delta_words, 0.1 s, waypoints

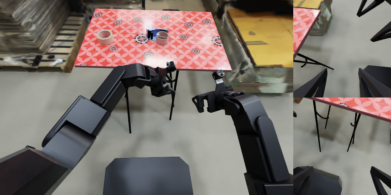R 249 463 268, -20 77 61, 95 0 31, 99. L 112 462 317, 81 57 10, 12 0 -99, 55. Base. Camera 576, 2 87 49, 100 -2 0

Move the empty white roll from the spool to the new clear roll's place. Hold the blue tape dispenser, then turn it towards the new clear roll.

R left 1 away 1 tipleft 1 close 1 L right 0 ccw 1 open 1 B515504500
